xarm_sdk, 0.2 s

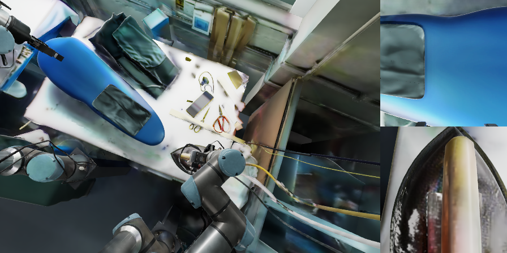R 448 -213 189, -7 19 -98, 91 42 1, 31. L 401 532 343, 18 -30 -94, -3 95 -31, 50. Camera 385 -192 984, 18 15 -97, 62 -79 0
right.set_servo_cartesian([447.9, -212.7, 188.5, 179.2, -11.6, 114.8])
right.set_gripper_position(297)
left.set_servo_cartesian([401.5, 532.0, 342.6, -161.8, 9.6, -175.2])
left.set_gripper_position(484)

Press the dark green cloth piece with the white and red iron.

right.set_servo_cartesian([441.0, -285.1, 119.3, 179.9, -8.0, 118.1])
right.set_gripper_position(3)
left.set_servo_cartesian([401.6, 532.1, 342.6, -161.7, 9.6, -175.2])
left.set_gripper_position(485)
